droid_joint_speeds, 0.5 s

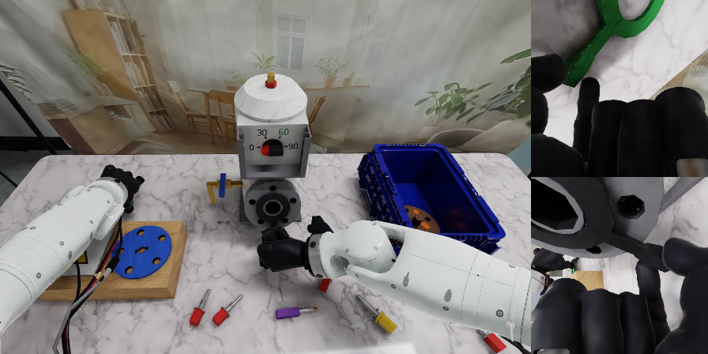R joints -39 -53 0 -77 -133 2 -27, 488 -32 54, 71 2 -70, 7 -100 4, 13, tips -9 -147 193, 0 -158 184, -30 -138 95, -13 -136 83, 2 -128 80. L joints 47 -66 -46 -34 80 6 -8, 634 387 19, 0 18 -98, 95 30 5, 21, tips -30 153 184, -20 170 179, -29 139 86, -18 136 76, 1 130 70. Camera 166 -11 624, 68 0 -73, 0 -100 0

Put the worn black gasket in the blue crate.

[0.00, 0.00, 0.00, 0.00, 0.00, 0.00, 0.00, 1.00, 0.000, 0.000, 0.000, 0.000, 0.000, 0.000, 0.000, 0.000, 0.000, 0.000, 0.000, 0.000, 0.000, 0.000, 0.000, -0.07, -0.08, 0.02, 0.20, 0.00, -0.04, 0.07, 0.74, 0.000, 0.000, 0.000, 0.000, 0.000, 0.000, 0.000, 0.000, 0.000, 0.000, 0.000, 0.000, 0.000, 0.000, 0.000]
